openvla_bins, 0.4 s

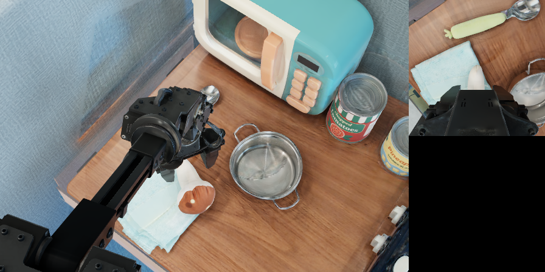R -21 36 766, 1 42 91, 92 -35 15, 46. Camera 770, 0 -44 -90

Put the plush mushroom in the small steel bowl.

128 131 138 128 128 128 208
